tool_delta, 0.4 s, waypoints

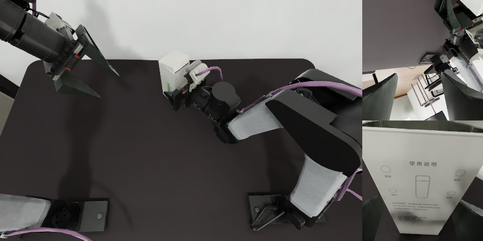R -9 480 337, -72 4 70, 70 -2 72, 87. L -161 302 216, 49 87 8, 70 -44 56, 61. Camera 557, 2 92 39, 100 -2 0

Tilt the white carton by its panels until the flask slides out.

R504503507498502501494 L500500500500500500499
